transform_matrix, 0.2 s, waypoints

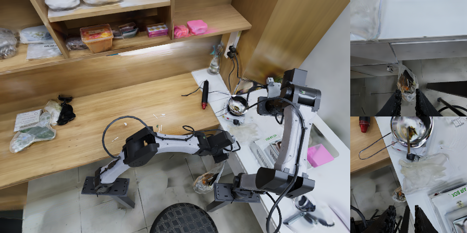R 271 -355 322, 46 1 -89, -2 -100 -3, 20. L 169 -256 80, 18 -61 -77, -96 -29 0, 16. Camera -176 -2 917, 55 0 -84, 4 -100 3
right matrix: 0.885 -0.020 0.465 0.271 -0.030 -0.999 0.013 -0.355 0.464 -0.026 -0.885 0.322; gripper: 0.020
left matrix: 0.224 -0.958 0.180 0.169 -0.741 -0.288 -0.607 -0.256 0.633 0.003 -0.774 0.080; gripper: 0.016

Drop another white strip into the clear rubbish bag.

right matrix: 0.889 -0.014 0.458 0.270 -0.022 -1.000 0.013 -0.354 0.458 -0.022 -0.889 0.321
left matrix: 0.223 -0.957 0.185 0.192 -0.739 -0.290 -0.609 -0.234 0.636 -0.001 -0.772 0.077; gripper: 0.017
